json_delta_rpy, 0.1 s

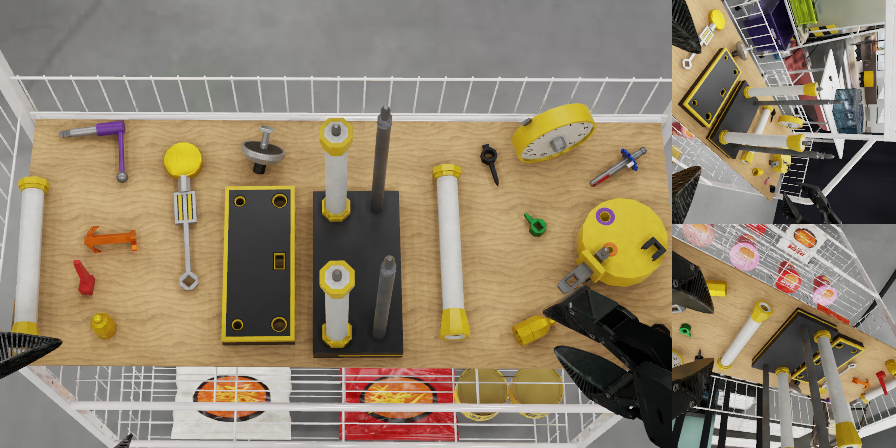R 477 -159 137, 55 53 -64, 57 32 76, 42. L 421 210 186, 60 -72 -34, -77 -64 0, 94. Camera 238 30 1025, 35 0 -94, 1 -100 0

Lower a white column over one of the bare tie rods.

{"right": {"position": {"x": 4.0, "y": 4.1, "z": -3.5}, "rotation": {"roll": -3.2, "pitch": -0.2, "yaw": 2.3}, "grip": 0.44}}
